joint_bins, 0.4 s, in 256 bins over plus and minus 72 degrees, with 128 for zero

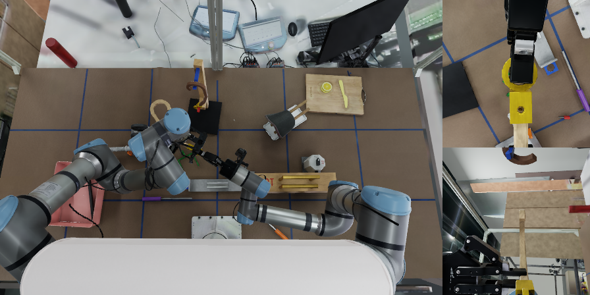R joints 16 -55 95 9 69 98, 382 63 408, 50 86 14, 7 12 -99, 7. L joints -45 -152 -119 -31 -112 62, 420 141 426, 5 14 -99, -90 44 2, 14. Camera 146 -32 1460, 23 0 -97, -1 -100 0

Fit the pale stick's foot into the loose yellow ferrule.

128 128 128 128 128 128 0 128 128 128 128 128 128 103
